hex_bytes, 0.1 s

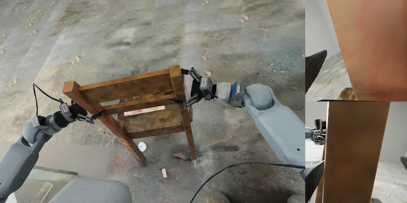R -65 580 461, -96 -15 24, 28 -35 89, 101. L -327 586 449, 93 -15 32, 36 34 -87, 101. Camera 1419, -18 81 56, 98 21 0

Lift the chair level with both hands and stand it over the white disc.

7EF7F384982780D80566F8057FE7B182C7F2808669
